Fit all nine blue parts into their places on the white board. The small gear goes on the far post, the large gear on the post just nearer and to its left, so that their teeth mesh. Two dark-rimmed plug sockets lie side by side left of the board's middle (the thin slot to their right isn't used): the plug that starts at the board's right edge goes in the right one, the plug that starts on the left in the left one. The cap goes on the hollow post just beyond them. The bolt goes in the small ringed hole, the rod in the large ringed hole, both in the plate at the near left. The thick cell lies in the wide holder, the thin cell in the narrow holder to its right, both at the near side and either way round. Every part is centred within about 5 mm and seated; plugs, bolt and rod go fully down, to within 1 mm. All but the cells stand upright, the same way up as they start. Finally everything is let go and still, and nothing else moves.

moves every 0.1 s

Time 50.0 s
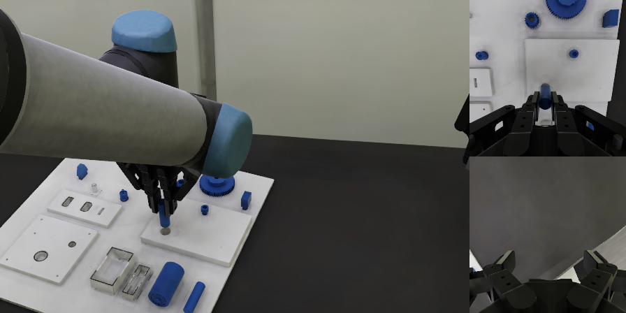C540 R573606362499600499572500431085 L473660409500600500594500465015

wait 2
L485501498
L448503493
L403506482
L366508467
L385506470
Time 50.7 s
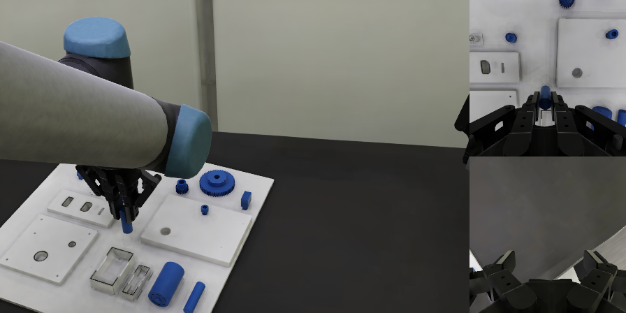C540 R573606362499600499572500431085 L454662407500600499594500465015

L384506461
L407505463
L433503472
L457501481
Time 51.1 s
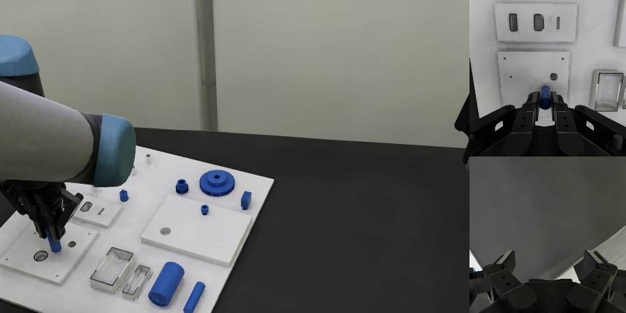C540 R573606362499600499572500431085 L430663399500600499594500465015

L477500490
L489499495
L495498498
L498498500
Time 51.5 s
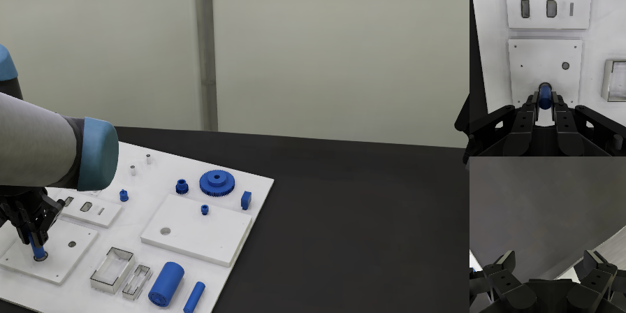C540 R573606362499600499572500431085 L426664397500600499594500465015

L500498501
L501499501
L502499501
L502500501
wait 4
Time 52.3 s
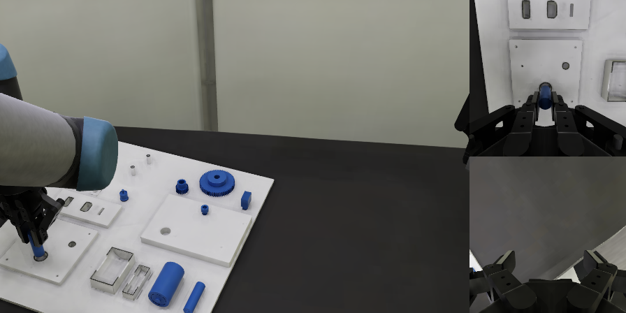C540 R573606362499600499572500431085 L426663397500600500594500465015

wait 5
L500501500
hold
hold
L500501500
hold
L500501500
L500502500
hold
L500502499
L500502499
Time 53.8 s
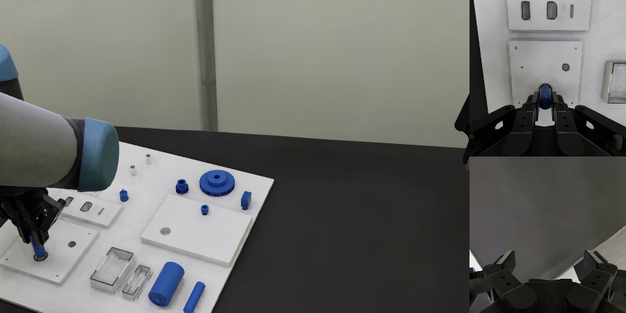C540 R573606362499600499572500431085 L426664397500600500594500465015

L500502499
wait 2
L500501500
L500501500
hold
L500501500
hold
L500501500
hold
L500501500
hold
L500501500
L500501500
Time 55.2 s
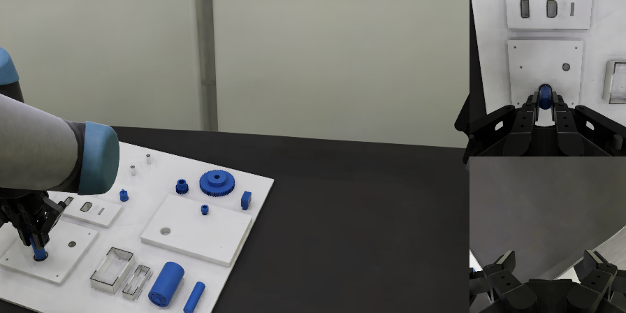C540 R573606362499600499572500431085 L426665397500600500594500465015

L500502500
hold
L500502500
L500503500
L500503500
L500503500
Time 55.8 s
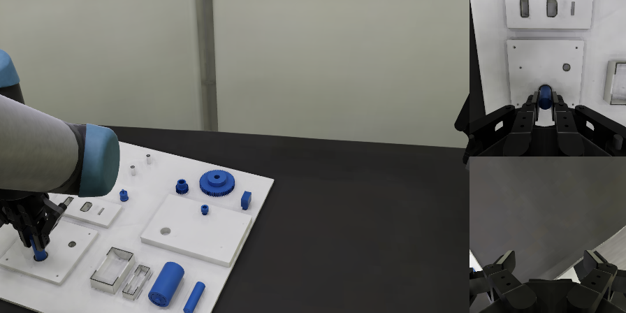C540 R573606362499600499572500431085 L426666397500600500594500465015

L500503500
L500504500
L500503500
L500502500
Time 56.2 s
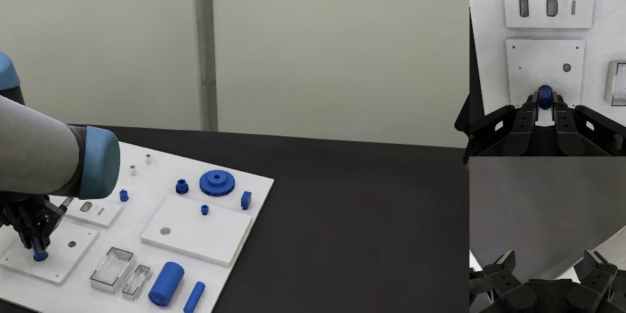C540 R573606362499600499572500431085 L426667397500600500594500465015

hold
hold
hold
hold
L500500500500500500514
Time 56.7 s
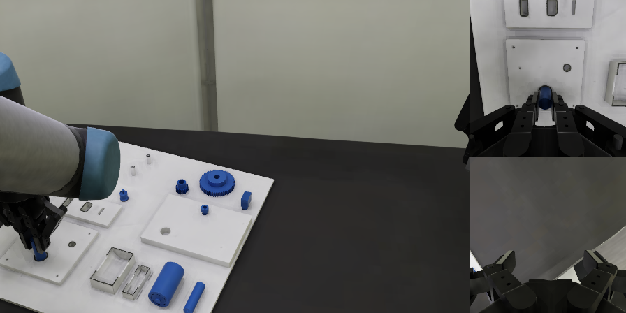C540 R573606362499600499572500431085 L426667397500600500594500465015

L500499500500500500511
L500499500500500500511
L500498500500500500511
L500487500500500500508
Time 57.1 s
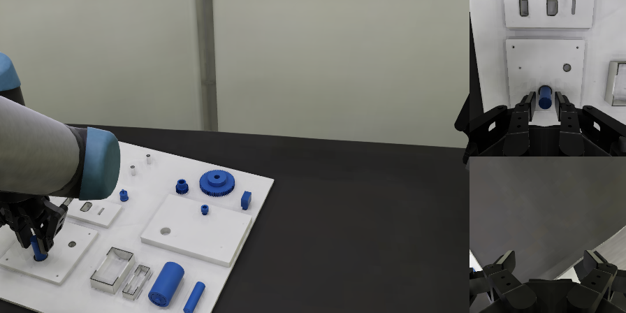C540 R573606362499600499572500431085 L426667397500600499594500465026

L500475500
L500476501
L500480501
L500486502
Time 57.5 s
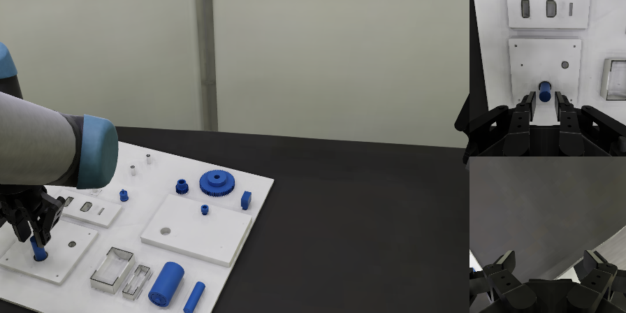C540 R573606362499600499572500431085 L426662397500600499594500465026

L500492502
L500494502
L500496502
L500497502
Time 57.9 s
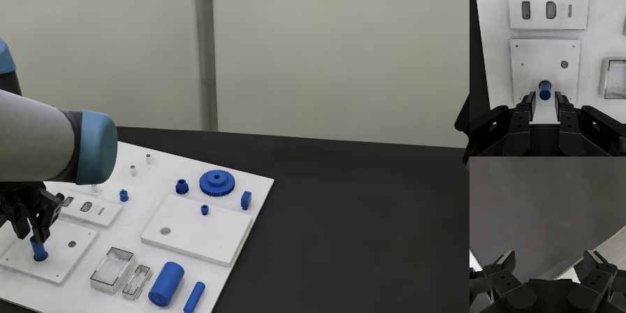C540 R573606362499600499572500431085 L426661397500600499594500465026

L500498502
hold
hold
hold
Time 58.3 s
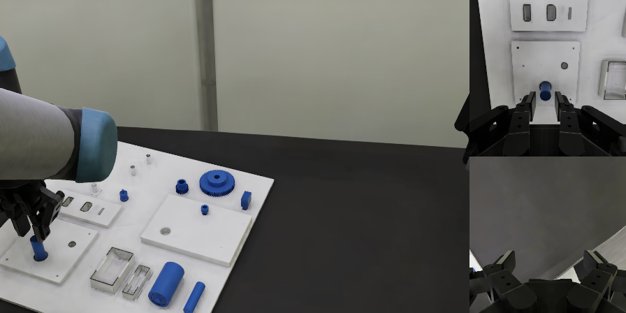C540 R573606362499600499572500431085 L426660397500600500594500465026

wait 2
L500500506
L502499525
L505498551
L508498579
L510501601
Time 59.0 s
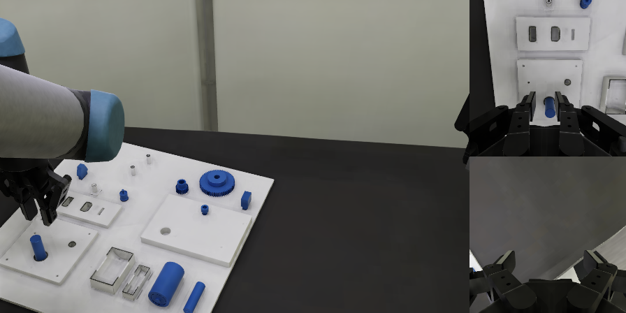C540 R573606362499600499572500431085 L427660408500600500594500465026

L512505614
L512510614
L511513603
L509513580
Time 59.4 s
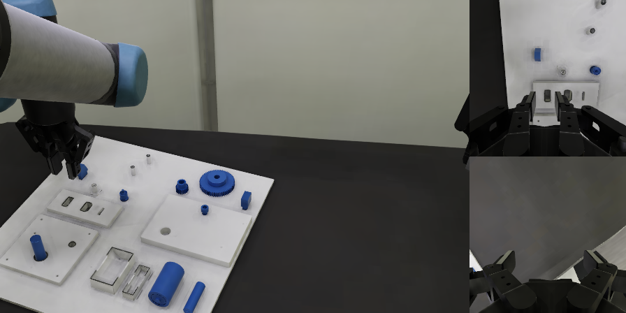C540 R573606362499600499572500431085 L431661434500600500594500465026

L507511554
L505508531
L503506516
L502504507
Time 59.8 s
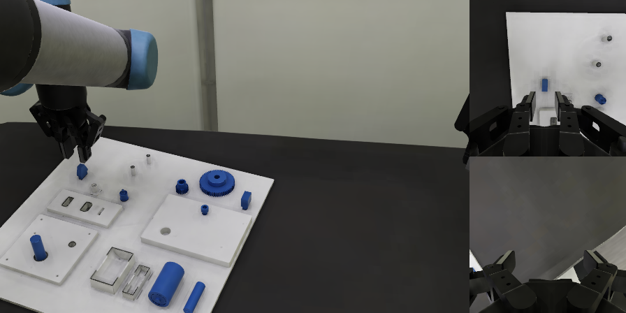C540 R573606362499600499572500431085 L432662444500600500594500465026

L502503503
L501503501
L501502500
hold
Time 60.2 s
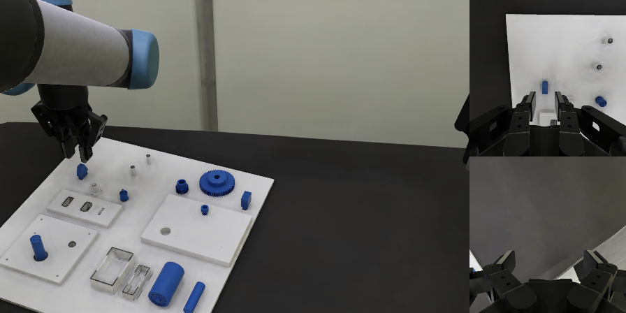C540 R573606362499600499572500431085 L432663445500600500594500465026

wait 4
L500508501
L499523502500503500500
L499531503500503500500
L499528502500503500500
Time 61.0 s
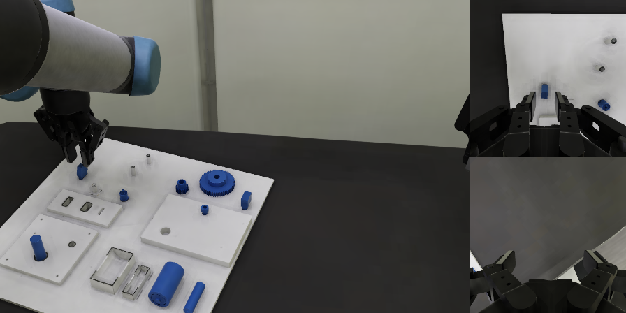C540 R573606362499600499572500431085 L433667446500600500593500464026

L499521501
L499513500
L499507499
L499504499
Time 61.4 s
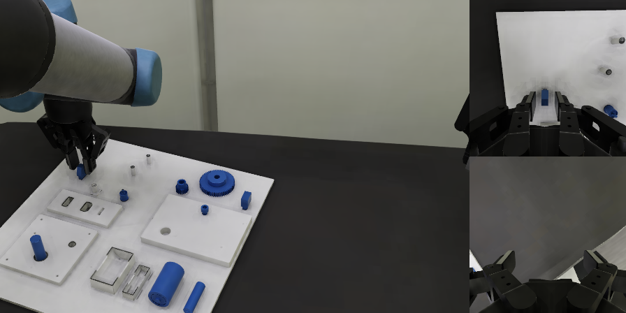C540 R573606362499600499572500431085 L433671446500600500593500463026

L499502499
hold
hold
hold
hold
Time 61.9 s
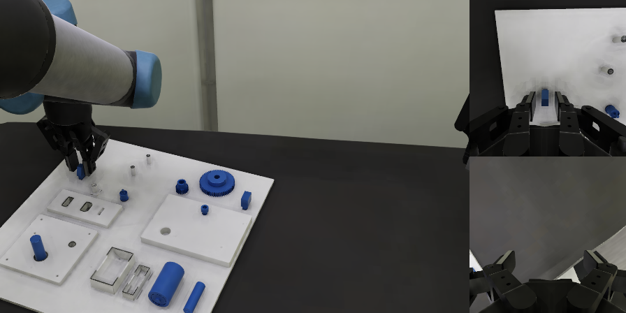C540 R573606362499600499572500431085 L433671446500600499593500463026

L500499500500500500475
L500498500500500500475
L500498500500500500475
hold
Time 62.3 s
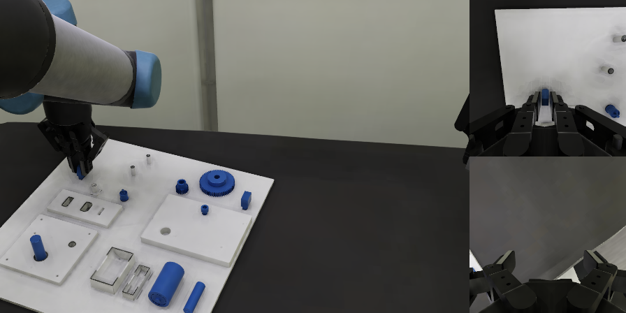C540 R573606362499600499572500431085 L432671446500600499593500463011

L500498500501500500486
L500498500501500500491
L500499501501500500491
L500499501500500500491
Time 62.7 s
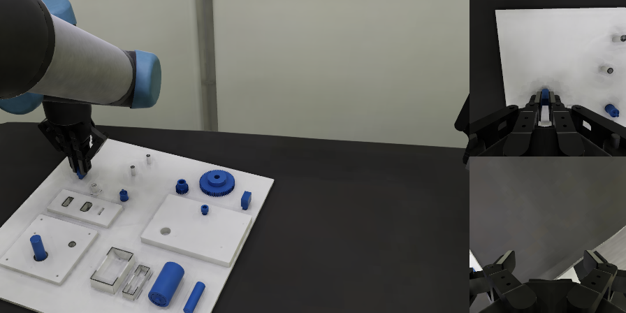C540 R573606362499600499572500431085 L432671446500600500593500463009

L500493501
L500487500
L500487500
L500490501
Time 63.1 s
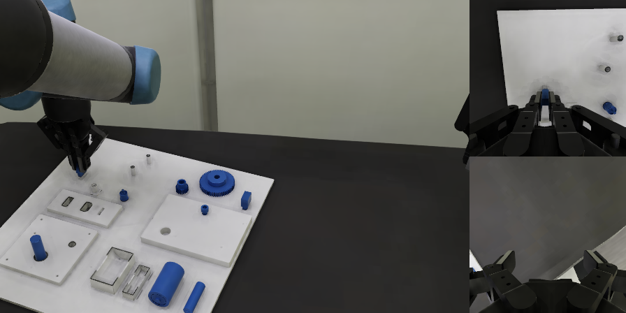C540 R573606362499600499572500431085 L432669445500600499593500463009

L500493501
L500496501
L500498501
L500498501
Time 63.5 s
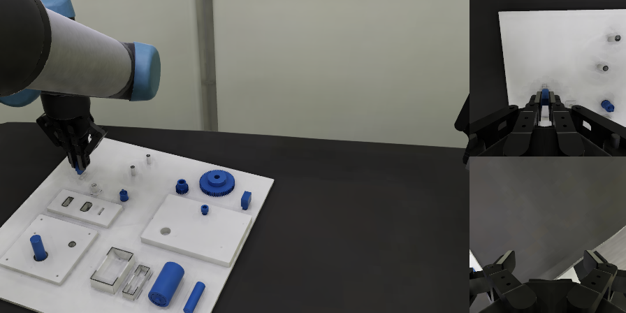C540 R573606362499600499572500431085 L432668445500600499593500463009

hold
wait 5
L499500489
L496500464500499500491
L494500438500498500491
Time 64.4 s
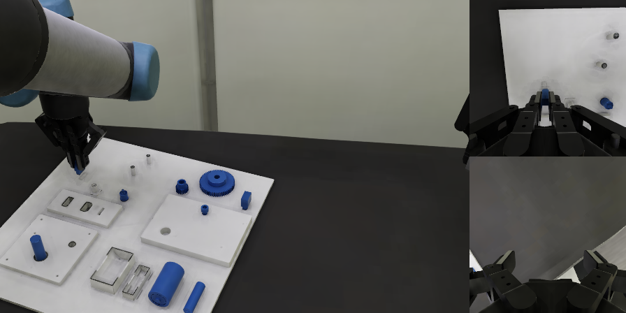C540 R573606362499600499572500431085 L432667443500600500593500463009

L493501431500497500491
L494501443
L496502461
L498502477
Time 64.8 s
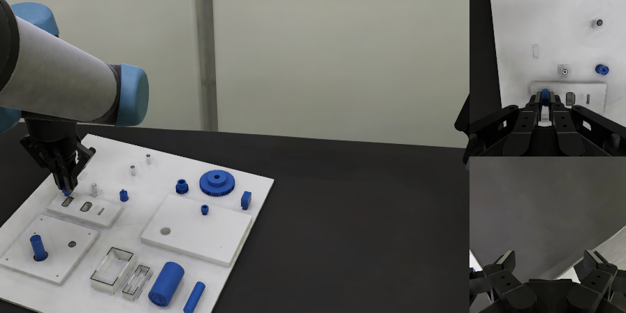C540 R573606362499600499572500431085 L430667430500600500594500465009

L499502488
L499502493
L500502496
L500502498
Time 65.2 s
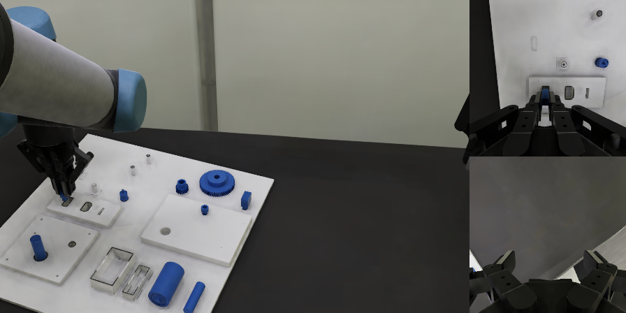C540 R573606362499600499572500431085 L430667427500600500594500465009

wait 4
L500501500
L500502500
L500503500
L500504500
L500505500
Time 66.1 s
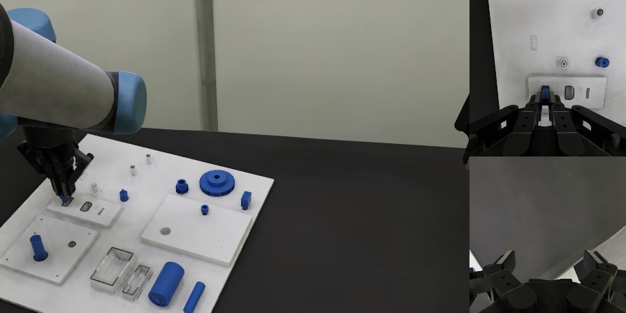C540 R573606362499600499572500431085 L430668427500600500594500465009

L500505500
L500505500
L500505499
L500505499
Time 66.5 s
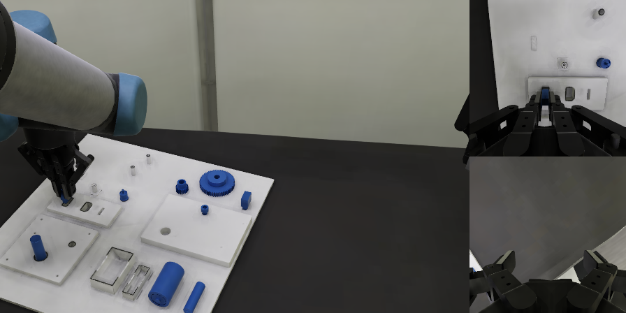C540 R573606362499600499572500431085 L430669427500600500594500465009

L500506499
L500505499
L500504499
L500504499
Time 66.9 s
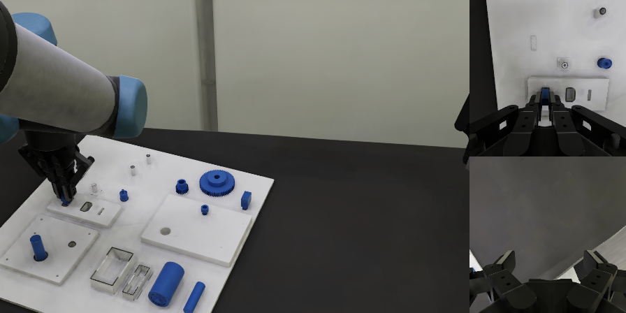C540 R573606362499600499572500431085 L430669427500600500594500465009

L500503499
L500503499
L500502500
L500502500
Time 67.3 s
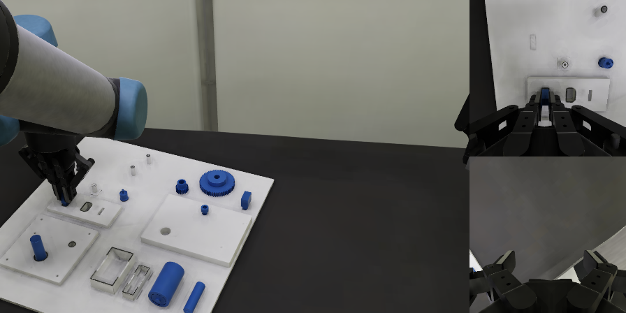C540 R573606362499600499572500431085 L430670427500600500594500465009

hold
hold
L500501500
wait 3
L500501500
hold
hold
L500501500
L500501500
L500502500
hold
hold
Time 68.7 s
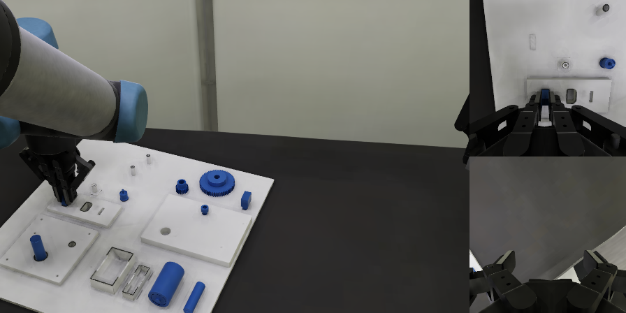C540 R573606362499600499572500431085 L430671427500600500594500465009

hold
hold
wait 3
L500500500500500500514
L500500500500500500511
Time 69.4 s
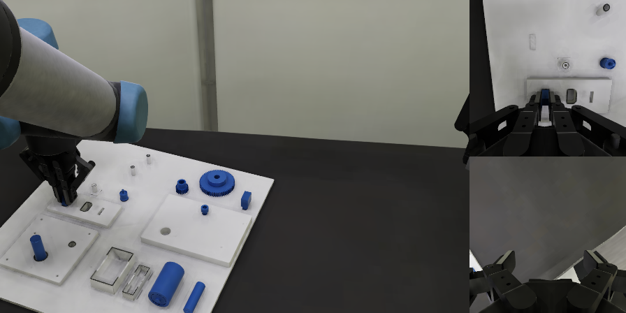C540 R573606362499600499572500431085 L430671427500600500594500465009

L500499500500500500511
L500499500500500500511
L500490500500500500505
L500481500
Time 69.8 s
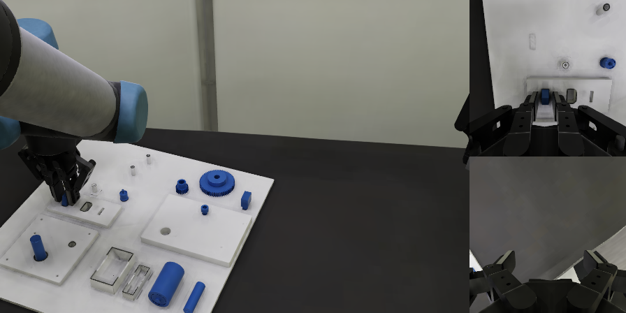C540 R573606362499600499572500431085 L430671427500600499594500465020

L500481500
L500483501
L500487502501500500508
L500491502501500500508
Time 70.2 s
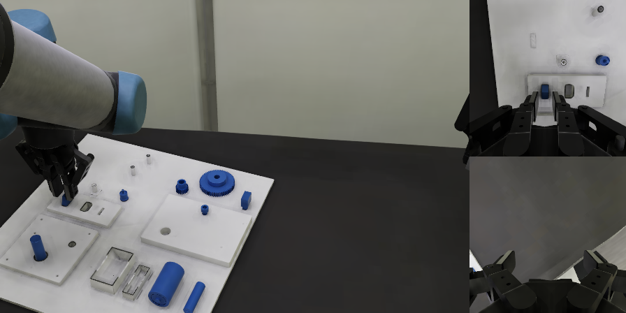C540 R573606362499600499572500431085 L430668427500600499594500465019

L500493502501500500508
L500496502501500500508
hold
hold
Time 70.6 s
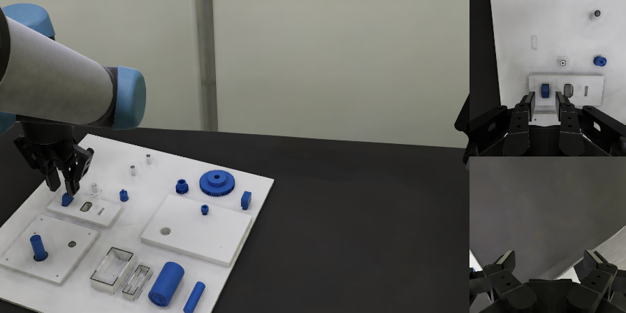C540 R573606362499600499572500431085 L430666427500600500594500465027

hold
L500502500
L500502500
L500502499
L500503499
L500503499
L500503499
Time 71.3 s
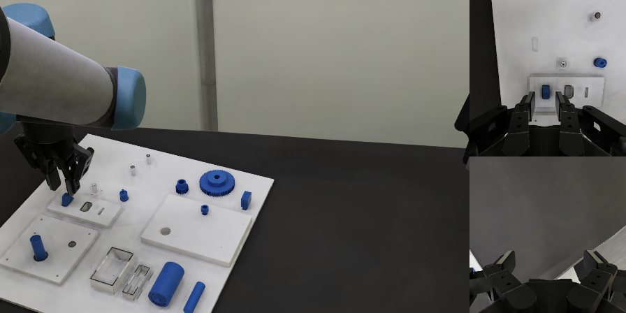C540 R573606362499600499572500431085 L430666428500600501594500465027

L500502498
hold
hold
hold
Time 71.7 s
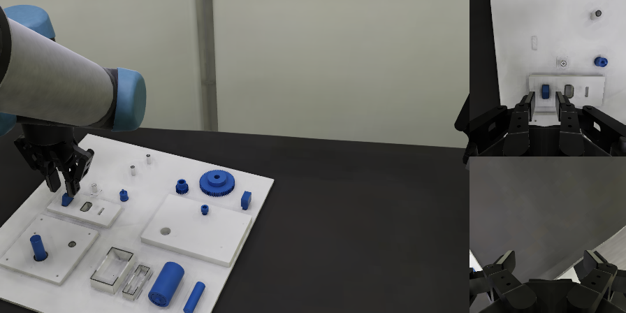C540 R573606362499600499572500431085 L430666427500600500594500465027

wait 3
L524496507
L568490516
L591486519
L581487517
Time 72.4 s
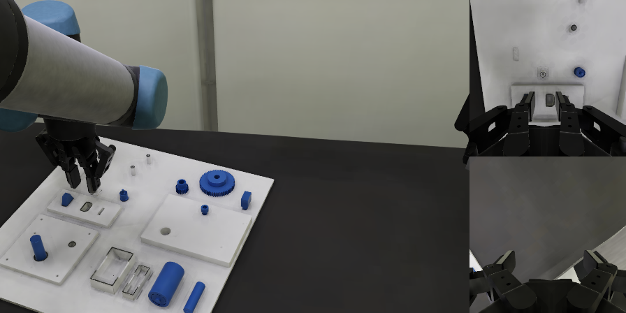C540 R573606362499600499572500431085 L441665429500600500594500465027

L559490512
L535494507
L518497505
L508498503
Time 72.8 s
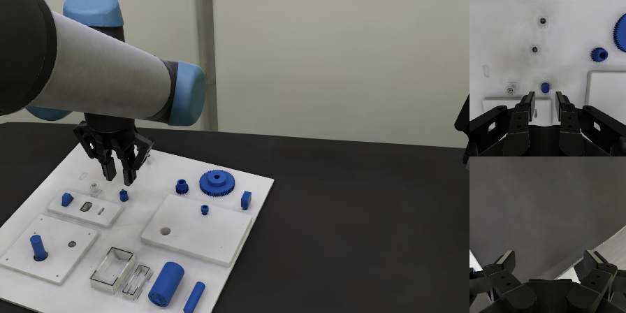C540 R573606362499600499572500431085 L454663431500600500594500465027

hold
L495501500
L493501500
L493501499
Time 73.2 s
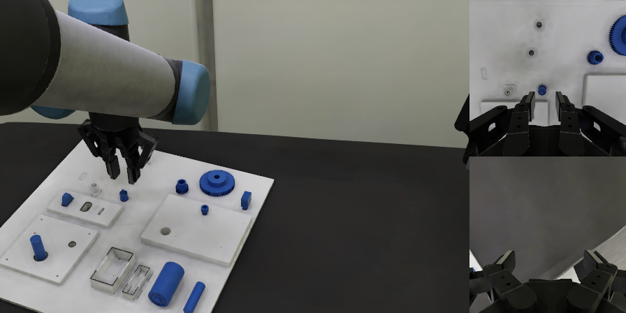C540 R573606362499600499572500431085 L454663431500600500594500465027

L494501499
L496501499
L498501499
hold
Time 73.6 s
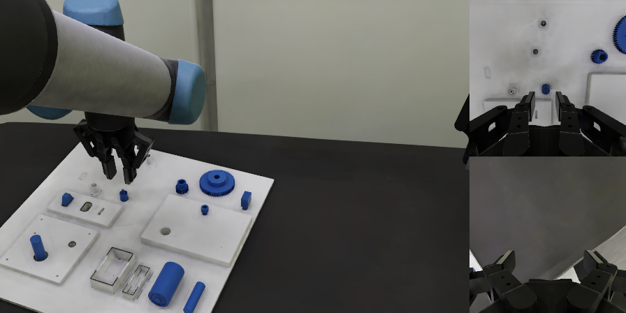C540 R573606362499600499572500431085 L453663431500600500594500465027

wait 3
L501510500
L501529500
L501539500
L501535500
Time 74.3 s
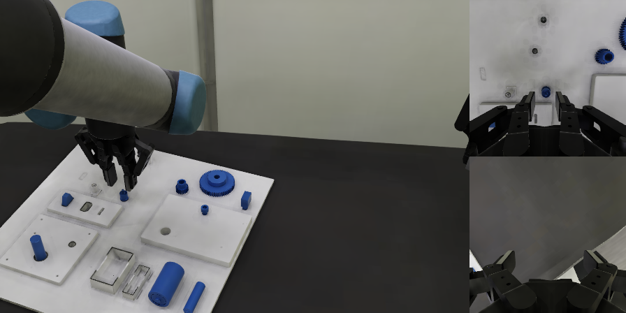C540 R573606362499600499572500431085 L453668431500600500594500465027

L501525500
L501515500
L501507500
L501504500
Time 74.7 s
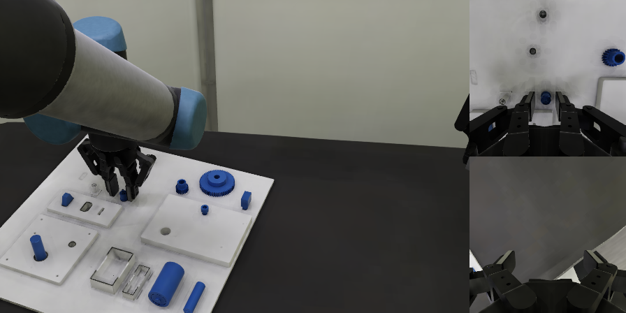C540 R573606362499600499572500431085 L453673431500600500594500465027

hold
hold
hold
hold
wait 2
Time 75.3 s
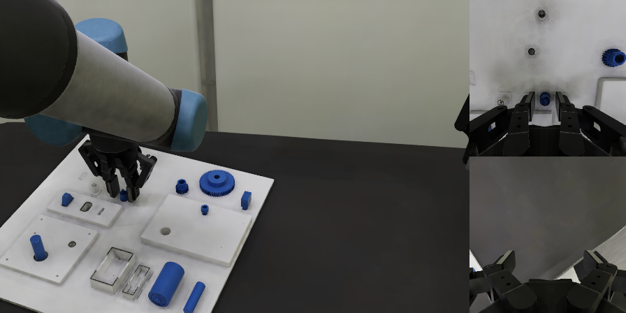C540 R573606362499600499572500431085 L453673431500600500594500465027

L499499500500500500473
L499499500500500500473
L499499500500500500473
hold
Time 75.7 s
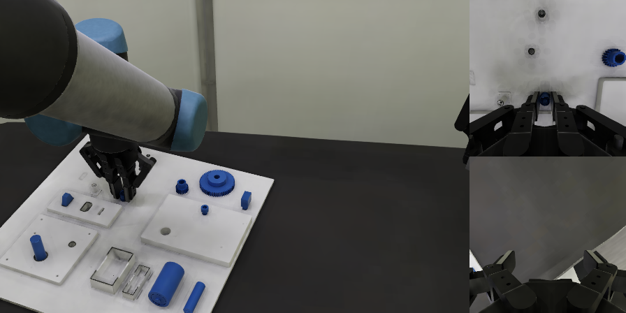C540 R573606362499600499572500431085 L453673431500600500594500465014

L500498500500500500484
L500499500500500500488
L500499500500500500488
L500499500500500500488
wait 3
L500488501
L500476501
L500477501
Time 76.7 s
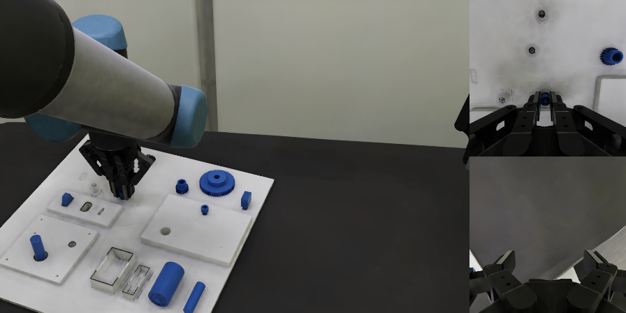C540 R573606362499600499572500431085 L453671431500600500594500465012

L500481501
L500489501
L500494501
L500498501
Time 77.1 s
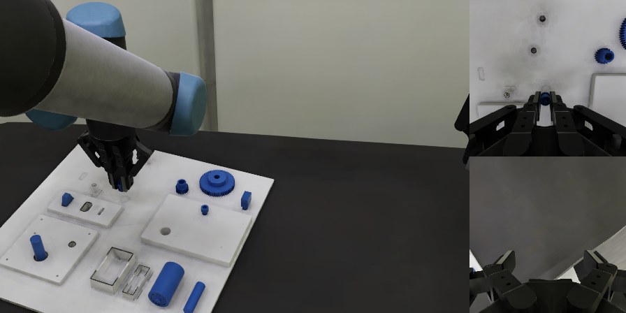C540 R573606362499600499572500431085 L453667431500600500594500465012

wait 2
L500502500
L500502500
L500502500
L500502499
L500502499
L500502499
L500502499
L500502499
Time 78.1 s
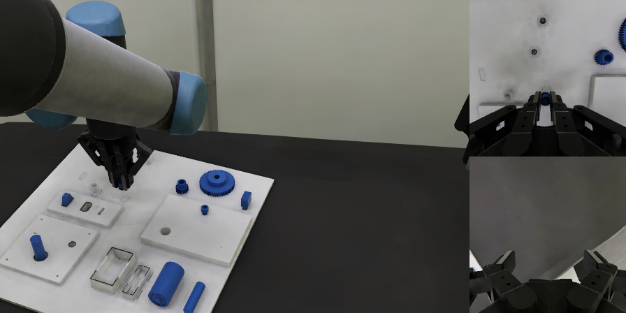C540 R573606362499600499572500431085 L453667431500600500594500465012

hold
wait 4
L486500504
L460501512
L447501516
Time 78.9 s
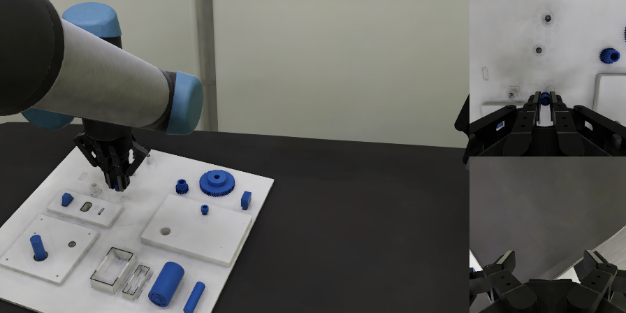C540 R573606362499600499572500431085 L450668432500600500594500465012

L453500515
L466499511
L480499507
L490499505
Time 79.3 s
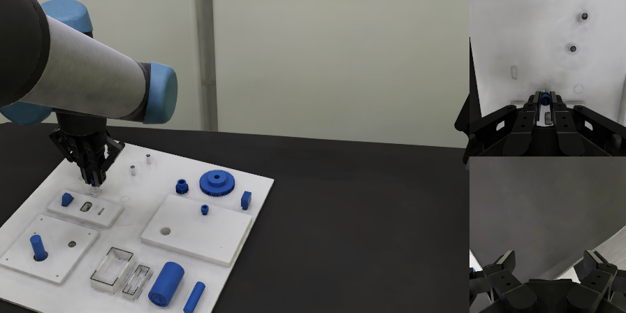C540 R573606362499600499572500431085 L440668435500600500594500465012

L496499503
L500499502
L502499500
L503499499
